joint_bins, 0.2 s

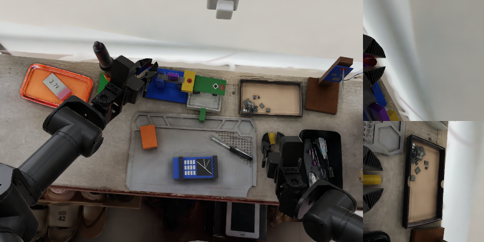R joints -19 -50 72 -100 -66 -3 -43, 416 -205 20, 76 6 -65, 7 -100 0, 26. L joints -41 37 -69 -65 54 1 -1, 607 152 70, 73 -46 -50, -53 -85 0, 13. Camera 155 48 1155, 26 1 -97, 4 -100 0

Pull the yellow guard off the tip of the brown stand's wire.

128 124 128 121 127 129 125 75 128 128 128 128 128 128 128 0
